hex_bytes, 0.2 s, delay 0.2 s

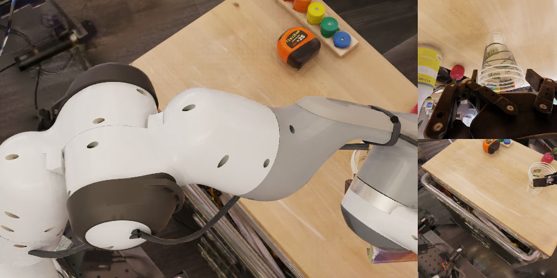R 307 1113 455, -2 80 60, -100 0 -4, 87. Camera 1231, 0 90 43, 100 0 0

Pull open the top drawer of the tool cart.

78393C83E8948F7988010
